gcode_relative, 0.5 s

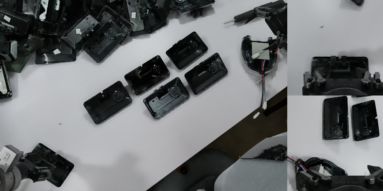R 347 -353 143, 25 25 -94, 97 0 26, 102. L 410 432 49, 14 -31 -94, -91 -41 0, 71. Camera 162 222 947, 27 -18 -95, -57 -82 0

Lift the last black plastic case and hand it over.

T1 G91 G1 X0.0 Y0.0 Z0.0 A0.0 B0.0 C0.0 S101.8
T2 G91 G1 X2.5 Y-6.1 Z-16.2 A0.1 B0.0 C-0.1 S70.1
